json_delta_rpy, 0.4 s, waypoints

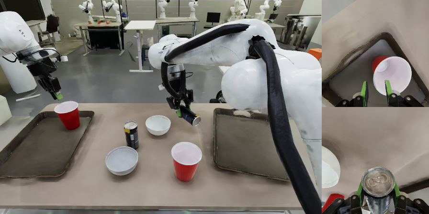R 584 -160 72, -35 -25 -90, 58 -81 0, 52. L 591 416 152, -5 -27 -96, -51 -82 26, 32. Camera -107 -62 551, 84 1 -54, 1 -100 0

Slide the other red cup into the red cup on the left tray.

{"right": {"position": {"x": -21.8, "y": -77.8, "z": 52.7}, "rotation": {"roll": 13.1, "pitch": -17.6, "yaw": -1.9}, "grip": 0.15}, "left": {"position": {"x": -70.6, "y": -137.0, "z": 2.2}, "rotation": {"roll": -0.6, "pitch": 0.5, "yaw": 0.4}, "grip": 0.37}}
